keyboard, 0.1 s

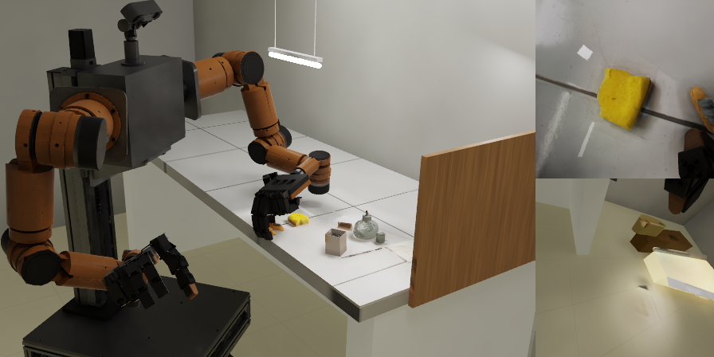R -207 735 1211, 72 64 -27, 35 0 94, 150, tips -94 -46 167, -184 -207 115, -160 -231 111, -37 -90 42, -19 -109 34. L 14 837 1845, 2 100 4, 0 4 -100, 87, tips -95 66 156, -129 156 153, -104 176 151, -37 91 43, -18 109 35. Camera 854, 0 34 94, 100 0 0

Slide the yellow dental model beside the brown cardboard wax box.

L> d1 r1 s3 x16 thumb 0 2 -2 index 10 -11 1 middle 6 -8 0
